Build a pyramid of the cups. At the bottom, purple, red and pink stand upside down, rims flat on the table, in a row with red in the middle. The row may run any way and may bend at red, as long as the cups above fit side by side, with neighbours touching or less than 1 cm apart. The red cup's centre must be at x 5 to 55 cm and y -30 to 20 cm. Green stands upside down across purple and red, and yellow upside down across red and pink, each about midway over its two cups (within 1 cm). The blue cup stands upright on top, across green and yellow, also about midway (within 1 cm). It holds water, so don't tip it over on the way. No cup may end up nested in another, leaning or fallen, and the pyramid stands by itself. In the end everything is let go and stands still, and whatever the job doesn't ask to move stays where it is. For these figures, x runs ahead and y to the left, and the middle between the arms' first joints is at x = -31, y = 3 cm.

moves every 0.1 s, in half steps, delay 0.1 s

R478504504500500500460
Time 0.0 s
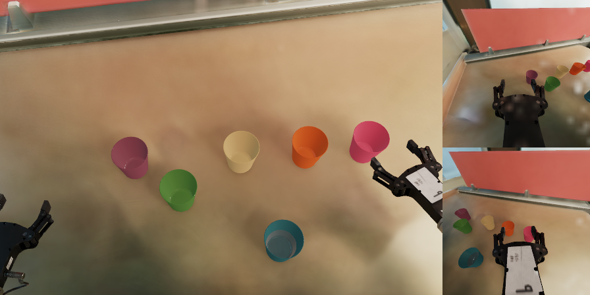C563 R579677340459526587590498543065e591704217 L423675317512524596599501487070e447704198

R457510507500500500460
R414518512499498502464
R388524517499498502483
R362526520499496502493
R355528521
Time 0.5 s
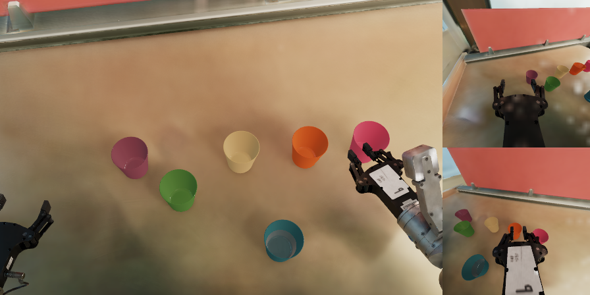C563 R556683344460527588591497542024e583706219 L423675317512524596599501487070e447704198

R352530520
R354532520e462502519
R354532520489490501500e479498548
R354536520480484497500
R358528526478484496500
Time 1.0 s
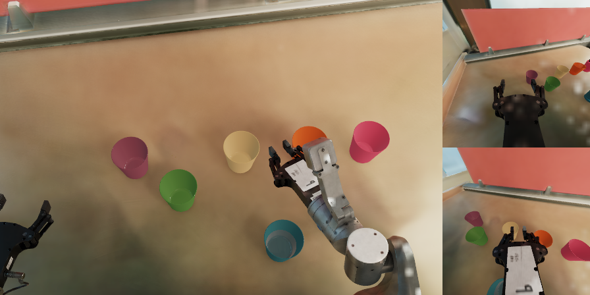C563 R524691349456533583588500547023e572705227 L423675317512524596599501487070e447704198

R356528525476484496500
R358530526478484496500e453472589
R358530526478484496500e454466587
R365536525477484494500
R360534526476484496500
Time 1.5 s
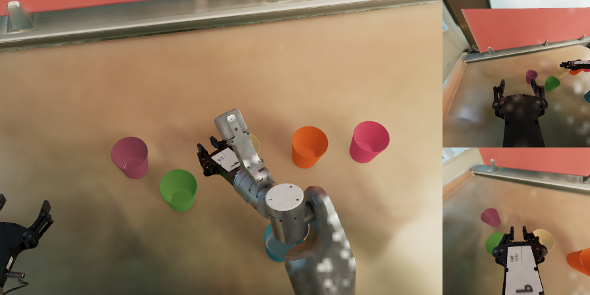C563 R489701356447552568582508557023e560698248 L423675317512524596599501487070e447704198

R370538527478486496500
R386542529483488493500
R422540527491494494500
R452534522500498494500
R478522511
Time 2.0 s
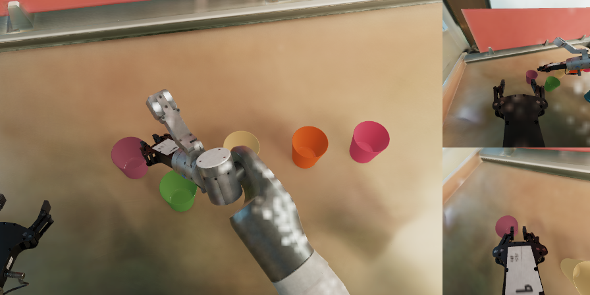C563 R464711362444560556577515562023e553686265 L423675317512524596599501487070e447704198

R495510503
hold
hold
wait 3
R490520506
R482540514
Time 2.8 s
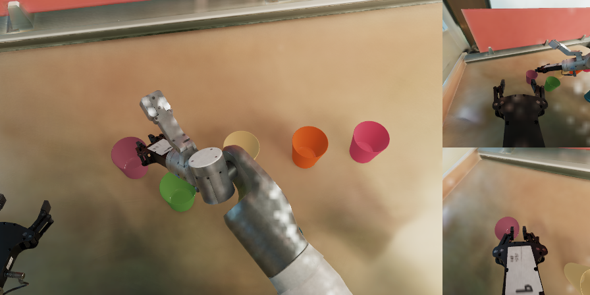C563 R462713363444560557577514562023e552683268 L423675317512524596599501487070e447704198

R483550516
R485544517
R492524508501500498477
R499506502501500498477
R500498500500500500488
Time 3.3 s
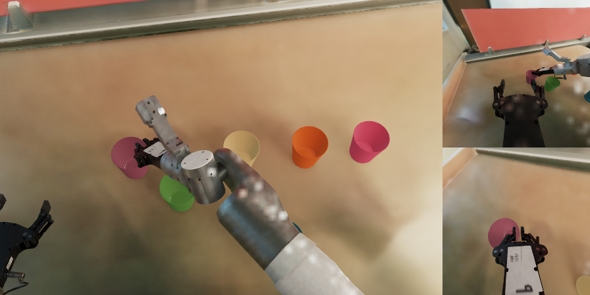C563 R460721365444561556578514562006e551679271 L423675317512524596599501487070e447704198

hold
hold
hold
R500474500
R501450498
R521422485495504519496
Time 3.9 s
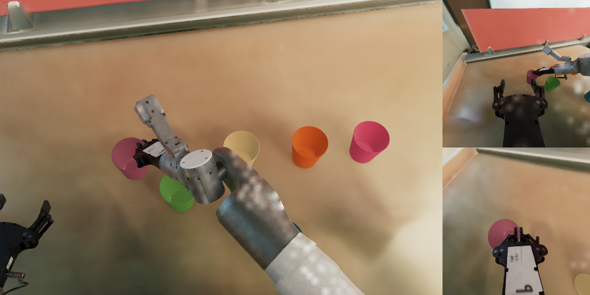C563 R459717365445562556577513562006e554682270 L423675317512524596599501487070e448704198

R541410470488506538496e570548480
R561428459482510551496e584564459 L523496500501502498500
R568444454483512555496 L546494498500504494500
R570454449480514559496 L573490497502518476500
R573458445478514558496 L586488496503530459500
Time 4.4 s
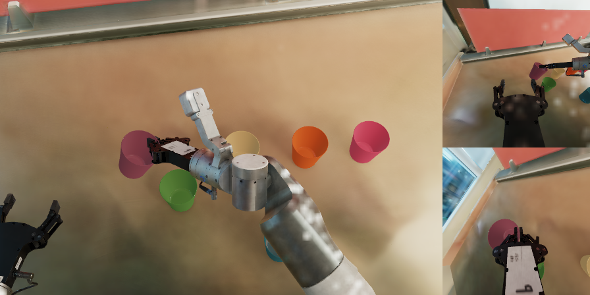C563 R473696352424537553563560549006e568695256 L434673316524521595597489478070e451704199

R573460445478514558496e550552408 L582488497502532453500
R573464443478512558496e550542406 L575488498502532453500
R575470444479512554496 L577490498502534453500e510502515
R575468444478514556496 L577490500503534451500e509502511
R574468441478514558496 L579494499501534451500
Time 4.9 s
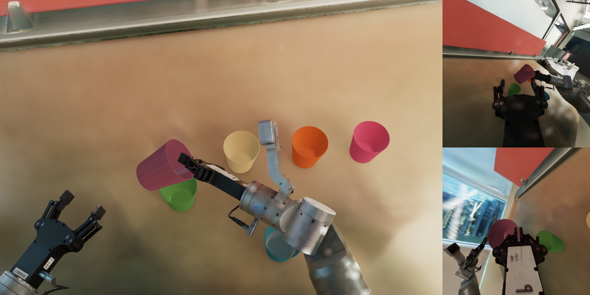C563 R491684338418504558525592529006e576704231 L455669315557500582572452450070e456705203

R574468439478512558496e531510392 L581492499500536452500
R574470439478512556496e540500397 L583490500503536451500
R573474437480512552496 L582490502503536451500e510500509
R557480443485508533496 L582492502501536451500e505500505
R544484454491504516496e539486442 L584500502500536454500
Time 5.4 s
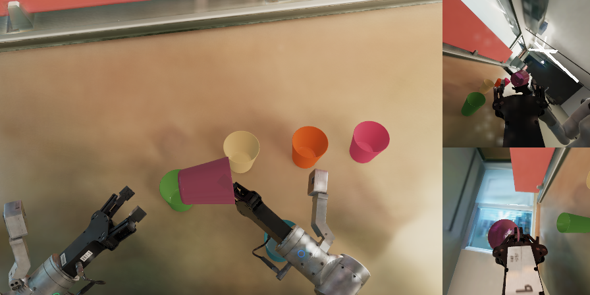C563 R507675323427480566485598513006e581705210 L476666314574468559525431432070e461706206

R525488476498502506496e547490480 L574498503500524469500
R505502489 L562498507498512483500
R499500498 L534496503500506492500e493500494
R501500498 L512498501e479500492
L502508501
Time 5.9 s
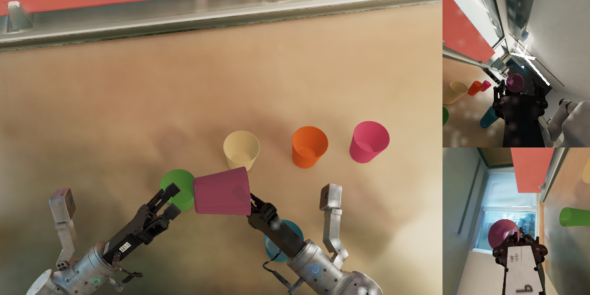C563 R509675321428480566484598513006e585704205 L486665315575459552511430430070e463706208

L502504501
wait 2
L523504506
L546506513498502501500
L555502511
Re519498507 L550498507498504499500e488500497
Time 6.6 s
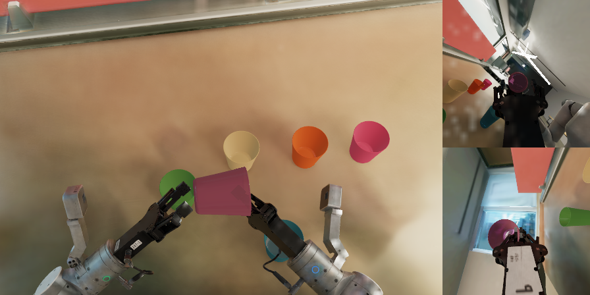C563 R509675321428480566484598513006e586704205 L493667317576461552511428431070e463706208

Re519498507 L530496504500502500472e479500494
L513502497499502504472
L501500498500500500481
L501498498500500500486
L501500498500500500486
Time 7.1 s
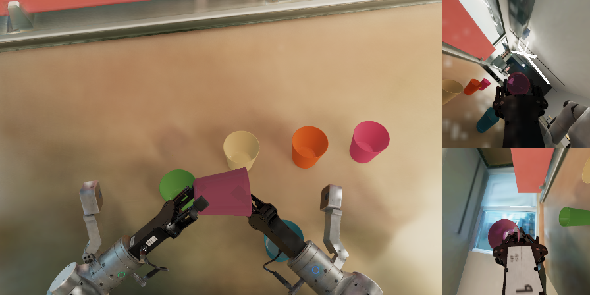C563 R509675321428480566484598513007e588704206 L497666318576461552510428431057e462706207

L502500499500500500486
R499498502500500500518
R499498502500500500518
R500500500500500500514
hold
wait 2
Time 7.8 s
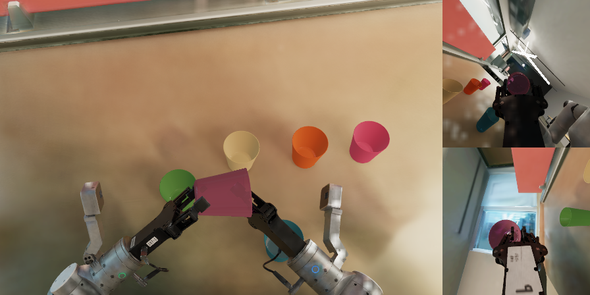C563 R509675321428480566484598513022e589704206 L497666318576461552510428431057e460705208

hold
R522502504 L484498504
R544500506 L468496510
R571510521500502492500 L461502543496498514490e438490539
R582518533500502485500 L462506572493496527490e423482564
R579530546502504463500 L467512582489494547490
R569536550503502445500 L471518583487494555490
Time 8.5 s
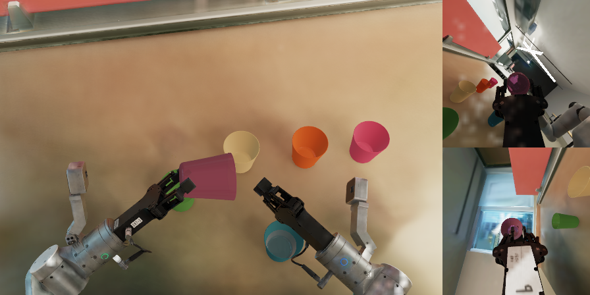C563 R525680327425494566502599512022e600701211 L489669332581484556529428437057e448701220

R565528551504502439500 L472522581487492556490
R562526552506502439500 L472528579486492558490
R559528551506500441500 L475534576487494556490e436440574
R560530554504500441500 L476538574487492556490e443434572
R558530555504502441500 L477550570484492558490
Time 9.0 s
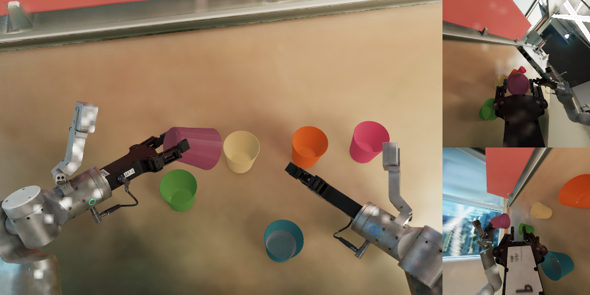C563 R539689338431529566549586514022e612695225 L483678349574528561564443449057e437690237

R554532552504502441500e525470567 L480552567484494558490
R550534551504500441500 L483556564484494558490
R550534553504500441500 L486556560486492558490
R550536553502500440500 L491560556487494556490
R548536552501500442500 L490568553484494558490
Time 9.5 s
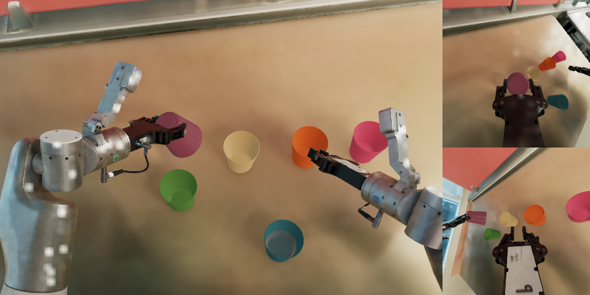C563 R553699351457560568587547515022e618687241 L478694365543569558589478460057e435675254

R545540556503500445500 L492578552485494548490
R543548557502500447500 L497584551490496539490
R525548546500500469500 L498574537494496521490
R507542535500500492500 L504558522496498505490
R504526518e504490509 L499530512e506486508
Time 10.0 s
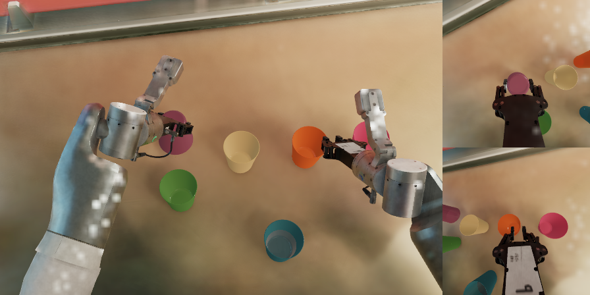C563 R562711363480570569598514515022e617682252 L479713376521581554593500464057e443664265

R501510504e507490506 L495512503e496488505
L493498502
L491500502
L496500501
L496500501
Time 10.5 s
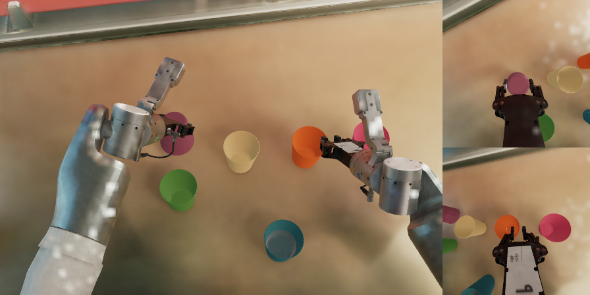C563 R562712364480570569598514515022e617682253 L479714376521582553593500464057e444662266

L496500501
hold
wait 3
R498512506 L505506514
R497524512 L509514527
R494538515 L512524530
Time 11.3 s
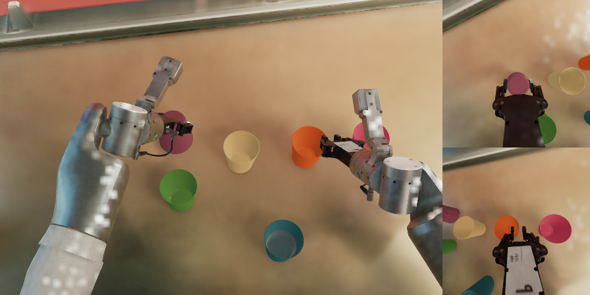C563 R562715366480570569598514515022e616682254 L479716380521582554593499464057e447660267

R489544518 L511530528501500502490
R489538516 L505526514
R492528512 L504520501
R496512507501500498478 L502510501500502500514
R498504501501500498478 L502506499500502500514
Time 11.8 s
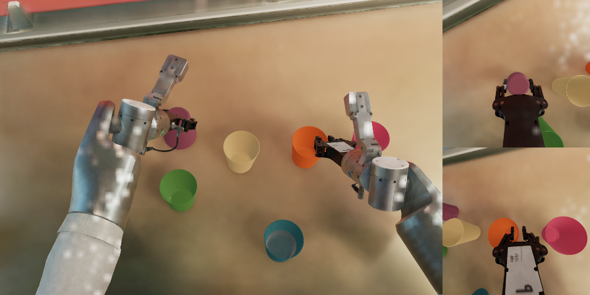C563 R561722369480570569598513515009e614682255 L480721383521581554593500464062e452657270

R496500501500500500489 L502502499500500500511
hold
hold
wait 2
R499476498 L498478493
R499452498 L495452486
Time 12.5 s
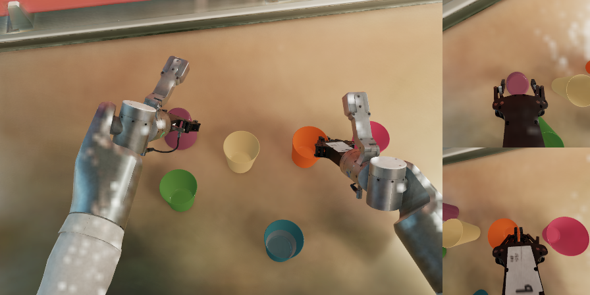C563 R560721368481571568598513514006e614683255 L480720382521582554593500464068e449660268

R479424480499500520496 L497432464506502487500
R461412460494502538496 L500426438509504474500
R455428446491504549496 L496440422514506456500e388566416
R446442440489506557496 L501450421518508443500e396564401
R444460431488506561496 L491464417518508443500
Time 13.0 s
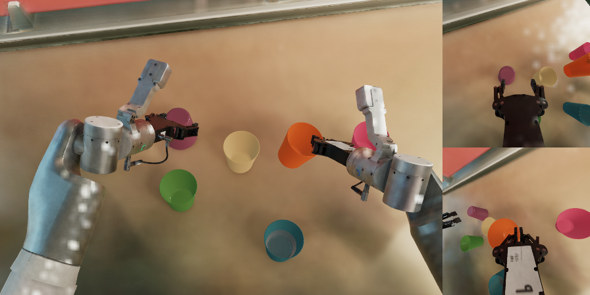C563 R548702356455563563585552509006e613687248 L482701365551562560586471457068e429671251

R442464430488504561496 L496466414516508442500
R443472428486504560496 L499468413516508442500
R440472430486504560496 L499470411516506440500
R439474427486504560496 L499472411514506440500
R437476427486506560496 L501474411514508442500
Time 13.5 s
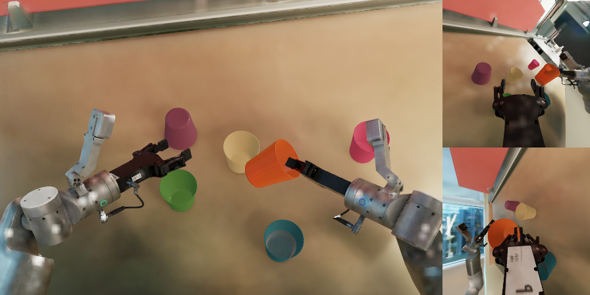C563 R532694338428537559545590498006e608696230 L483690343578515561556439444068e419684226

R435480428486506560496e442540408 L503474412516508442500
R435480428486504560496 L503474412516508442500
R432480432486504560496 L505474412514508442500e538544429
R429482433486504558496 L507472413514508442500e550546437
R432490446490502539496 L512476426509504459500
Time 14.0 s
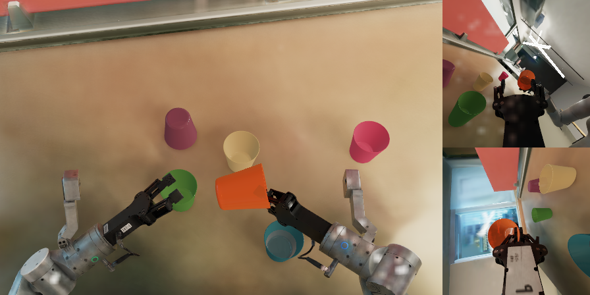C563 R514689321420504560495599486006e595703212 L485681321577465553516429431068e422692209

R442498463493502519496 L514484442503502480500
R469494483498500508496 L509486467502500492500
R489496493 L503496490
hold
hold
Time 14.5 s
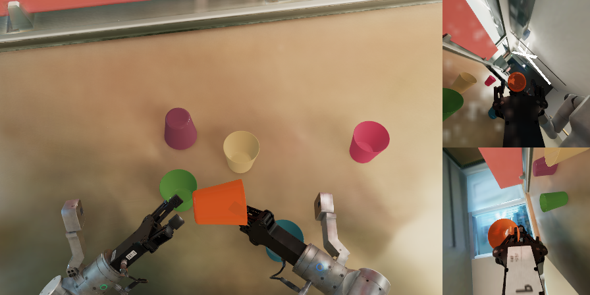C563 R508688318420500560489598484006e589704206 L486679315575460553511429430068e426695203

hold
L519500505500502500500
L541500511
L551500510498502499500
L548500505
L531498502498502499473
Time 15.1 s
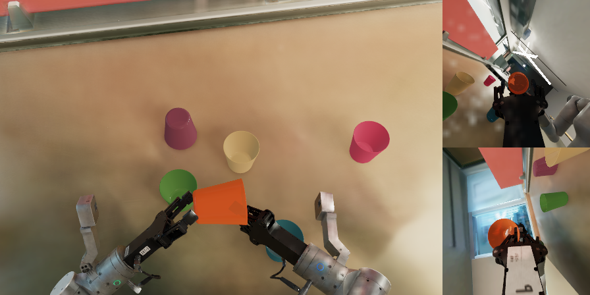C563 R508688318420500560489598484006e589704206 L494679317575461553511428431068e428696205

L513498499500502500473
L502498499500502500482
L502500501500502500486
L502500501500500500486
L502500499500500500486
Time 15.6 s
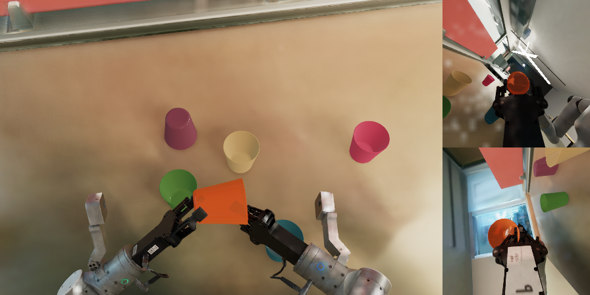C563 R508688318420500560489598484006e589704206 L496679317576461552511428431057e429697205

R498500499500500500518
R498500499500500500518
R500500500500500500514
hold
hold
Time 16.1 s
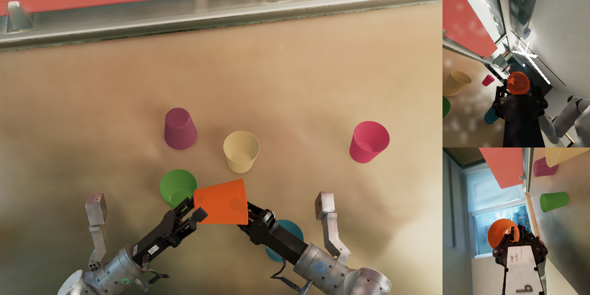C563 R508688318420500560489598485022e591703206 L496679317576461552510428431057e429696205

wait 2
R522500502 L482498505
R544500506 L466496511
R577508523503502490500 L452494541491492516490
R592514535503500480500 L449492565481484532490
R589518545509500459500 L451484567478480544490
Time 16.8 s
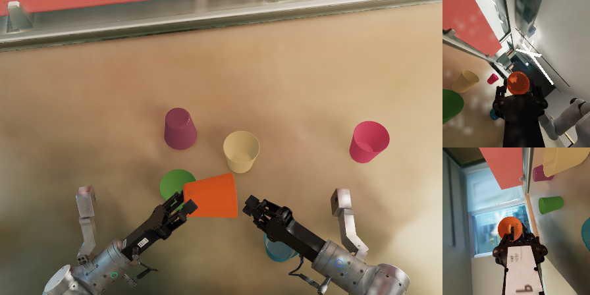C563 R521689321419504559494599485022e597701209 L488679325577475559522424439057e426694208

R578516548513498444500 L456490563476478549490e474480526
R570510548514496442500 L458496561476478551490e485484539
R568508547516496442500 L458498561476478549490
R566510547516496440500 L460502562476478549490
R565512549514496440500 L462506562474480551490
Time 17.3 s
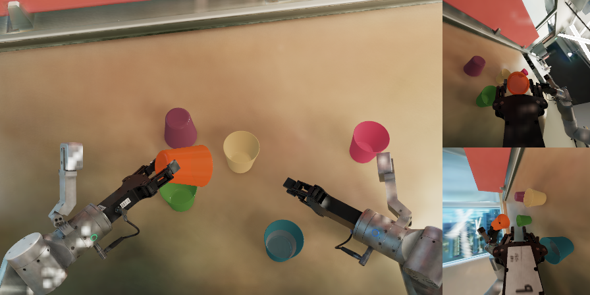C563 R541695334431542559551586498022e614694225 L476684342559532574571435472057e422688221

R564512548514496442500 L471512561474480549490
R564514548514496442500 L471516562474480549490
R562516546512496441500 L474526557472480548490
R560516547512496441500 L475530555474480549490e523446598
R560516547514496442500 L480538551472480548490e525438592
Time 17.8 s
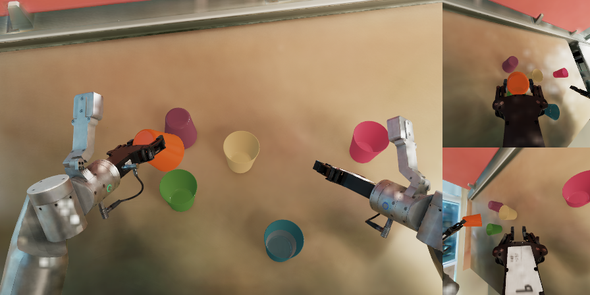C563 R556699344456564563585552507022e621686238 L468692355525568569594467499057e428682241

R560516547513496444500 L475546547471478552490
R558520547511496443500 L486564538476484541490
R555522548512496441500 L494582529482490528490
R555530550511496445500e507464541 L492582514490494514490e508486515
R556536553508496448500e508464538 L499568504e490494499
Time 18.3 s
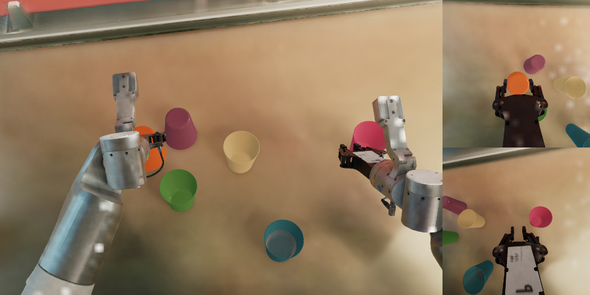C563 R571705357490570570599500514022e623679248 L464710363493582557599498515057e436673256

R544540545505496468500 L492536500
R524540535501498490500 L492514498
R516526517
R505508505
hold
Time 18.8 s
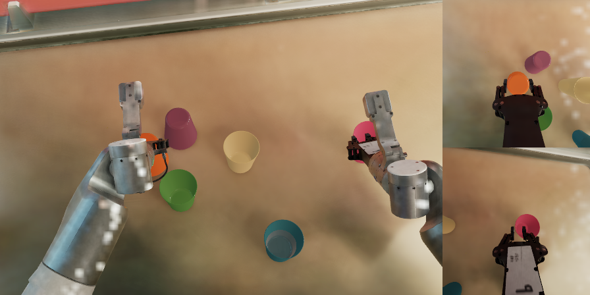C563 R578711364500570572598485515022e623675253 L463714363492582557599499515057e435673256

hold
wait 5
R498512506 L500506516
R499524510 L500512531501500502490
R500540516 L502520532
R499546520 L505528528501502502490
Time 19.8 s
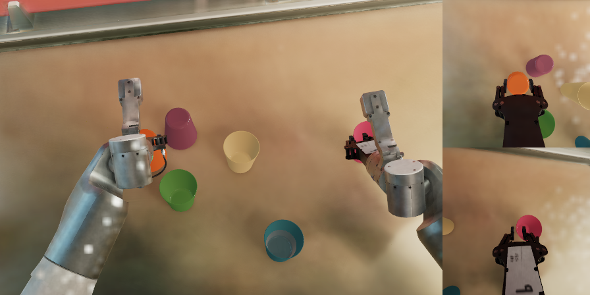C563 R578716367499569572598486515022e622676254 L463717368491581557599500515057e437671258

R500540516 L500526516
R501528513 L501518504
R502512509500500500479 L502508501500500500514
R499504502500500500479 L504504499500500500514
R499500502500500500489 L504502499500500500511
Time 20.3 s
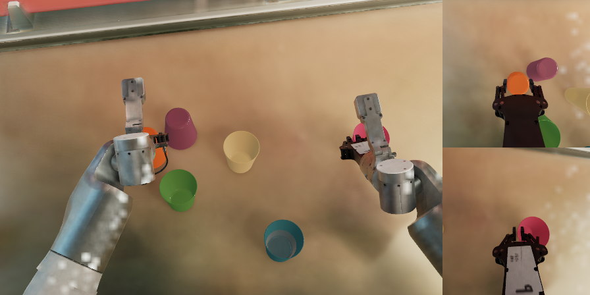C563 R578722369499570572598486515006e620677255 L462720370490581558599501515066e438671259

L504502499
L504500499
L504500499
L504500499
R499478498 L504478493
R499454498 L504454486
R478422484507496514496 L509432465504502485500
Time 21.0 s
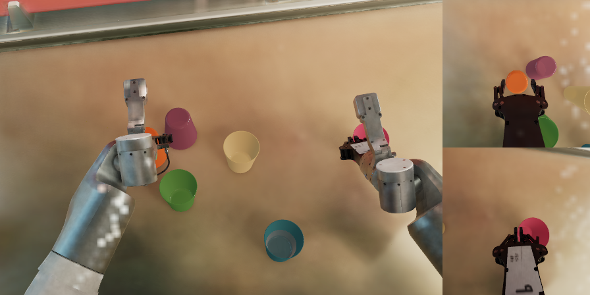C563 R577719368499571570598486516006e622676254 L463717368490581557599502515068e436672256

R459402466509492527496 L513424445506500469500
R446414448509486542496 L509434436509500453500e430524436
R439426442511484551496 L513444435509500442500e427524424
R441440434511484553496 L506454433510498441500
R436446431510482555496 L508456432510498441500
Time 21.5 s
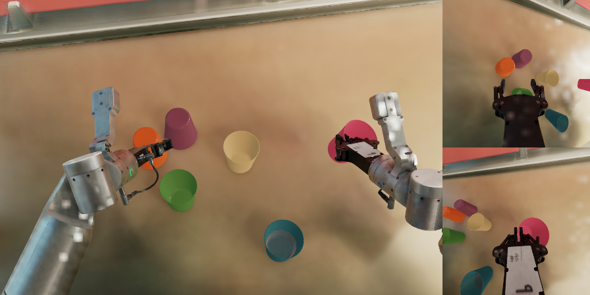C563 R560698356463556574593524528006e629674244 L469701353526574563590458512068e424677242

R435452428511482553496 L509460428508498440500
R433456428509482552496 L512462426508498440500
R429460427508482554496 L512464426508498440500
R428462429508482554496e483540441 L514466427508500440500
R424464428508482556496e467554445 L517468428508500440500e516540396
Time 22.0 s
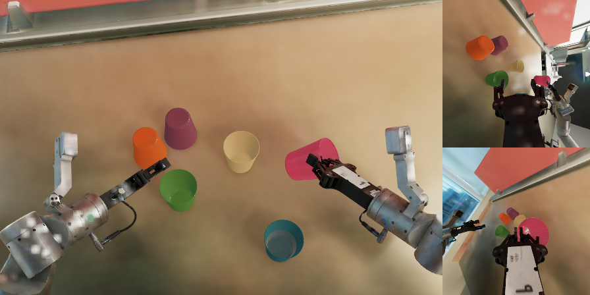C563 R539684336427517567560564549006e631677228 L475688333563539568548412506068e418687215

R425460432508482556496 L519470429508498440500e532542399
R423462431508482556496 L528468429507498438500
R419464430508482556496 L532470428506498439500
R416470434506484553496 L539478446503500459500
R415470438507484550496e419562478 L545488465500500477500
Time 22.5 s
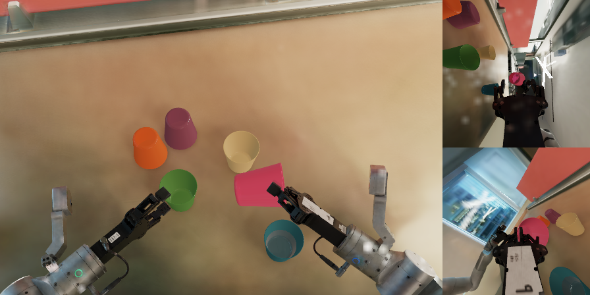C563 R518673318420473553514577562006e619690219 L483681317572503569503400501068e425694196

R429480456502490530496 L527488485503500490500e531516486
R444486477501498513496 L512496493e522512496
R472488488 L499496502
R491494495 L498496501
R501498502
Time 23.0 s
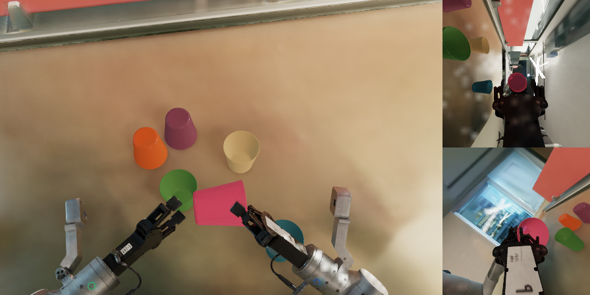C563 R509671313421464550505578563006e610697217 L486680316572500569500400500068e430697194

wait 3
L522496504503500503500
L544494508507502506500
L555494505507504504500
L548498505505504504500
L529498502502502501473
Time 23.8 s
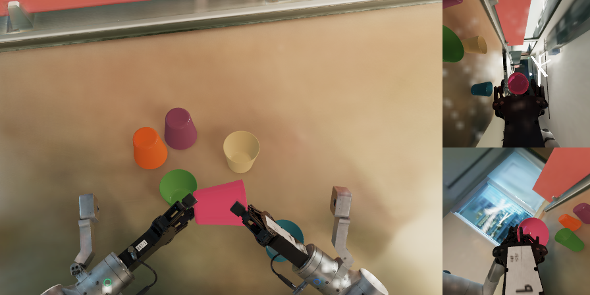C563 R509671313421464550505578563006e610697218 L495679317573501568505400496064e432698196

L510498501500500500473
L502500501500500500482
L502500501500500500486
L502500501500500500486
L502500501501500498486
R500500500500500500518
